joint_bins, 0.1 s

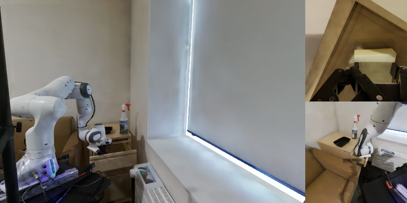R joints 26 64 -6 -109 25 177 9, 539 134 -166, 10 -5 -99, 23 97 -2, 58. Camera -379 -821 531, 88 46 -12, 47 -88 2

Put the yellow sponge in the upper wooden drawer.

128 128 128 128 127 129 129 51
